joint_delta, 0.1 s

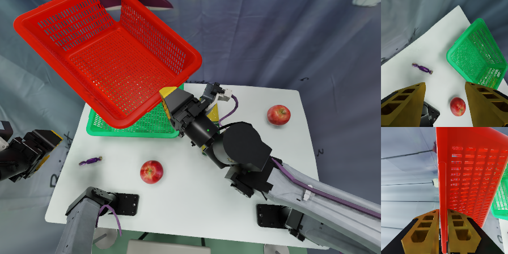R joints 60 86 52 43 11 94, 264 80 333, 66 74 15, 3 17 -98, 8. L joints 52 50 61 -77 22 -2, 154 406 218, 53 5 -85, 66 -66 36, 59. Camera 93 6 612, 34 5 -94, 7 -100 -3

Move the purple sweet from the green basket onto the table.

R357619612530119485492 L564492588447684882501
